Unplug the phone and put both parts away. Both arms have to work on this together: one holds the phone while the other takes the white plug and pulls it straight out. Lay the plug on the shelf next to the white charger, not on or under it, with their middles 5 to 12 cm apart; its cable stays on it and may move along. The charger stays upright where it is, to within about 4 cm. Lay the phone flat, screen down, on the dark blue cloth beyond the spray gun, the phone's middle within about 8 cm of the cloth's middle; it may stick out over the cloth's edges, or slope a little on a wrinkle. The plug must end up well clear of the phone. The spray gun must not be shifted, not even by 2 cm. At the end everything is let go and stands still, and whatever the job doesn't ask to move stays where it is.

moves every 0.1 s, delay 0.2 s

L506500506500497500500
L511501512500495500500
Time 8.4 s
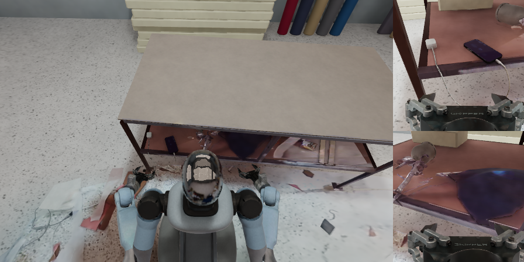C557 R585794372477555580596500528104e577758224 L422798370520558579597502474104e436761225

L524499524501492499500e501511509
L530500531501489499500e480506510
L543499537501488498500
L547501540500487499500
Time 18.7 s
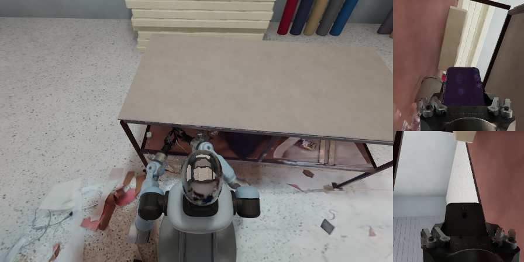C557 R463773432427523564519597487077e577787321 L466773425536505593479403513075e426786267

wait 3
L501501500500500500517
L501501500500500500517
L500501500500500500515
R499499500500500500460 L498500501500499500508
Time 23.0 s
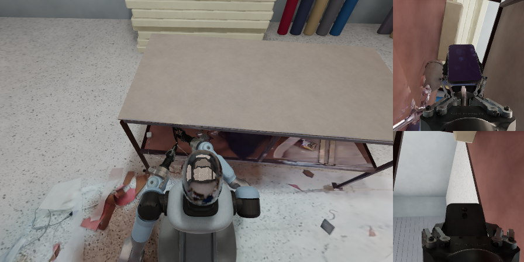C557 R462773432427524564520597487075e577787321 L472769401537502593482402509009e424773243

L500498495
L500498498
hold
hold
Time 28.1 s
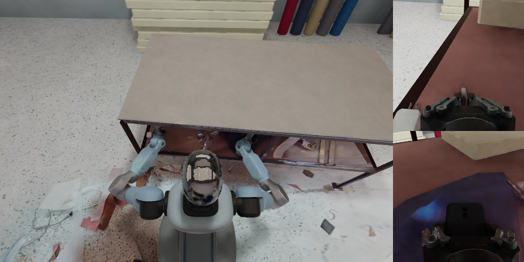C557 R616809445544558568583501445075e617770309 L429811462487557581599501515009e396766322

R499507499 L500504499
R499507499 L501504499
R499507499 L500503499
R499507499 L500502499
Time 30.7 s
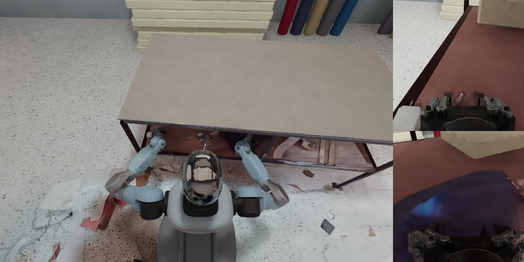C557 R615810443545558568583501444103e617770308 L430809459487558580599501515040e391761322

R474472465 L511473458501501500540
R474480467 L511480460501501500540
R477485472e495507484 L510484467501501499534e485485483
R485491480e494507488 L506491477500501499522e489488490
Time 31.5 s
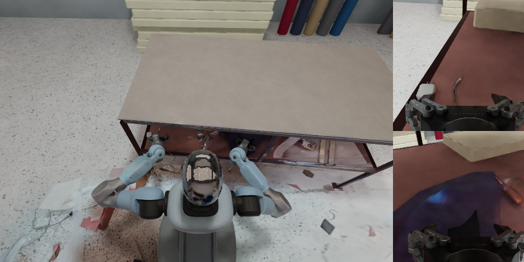C557 R602796424545558568583501445103e618771298 L434796436488558581599501514104e381753310

hold
hold
hold
hold
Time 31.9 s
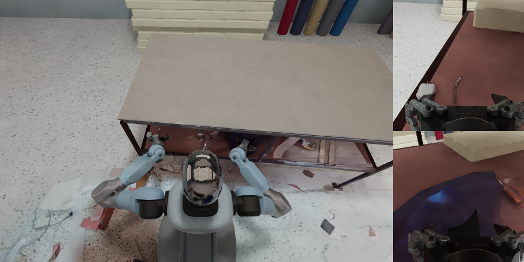C557 R601796423545558568583501445103e618771298 L434796436488558581599501514104e381753310

hold
hold
hold
hold
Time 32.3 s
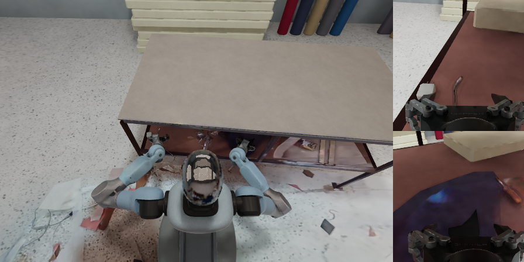C557 R601796423545558568583501445103e618771298 L434796436488558581599501514104e381753309

hold
hold
hold
hold
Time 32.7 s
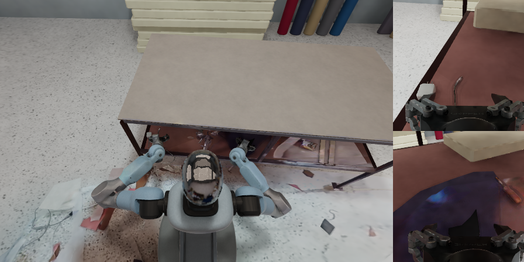C557 R601796423545558568583501445103e618771298 L434796436488558581599501514104e381753309

done
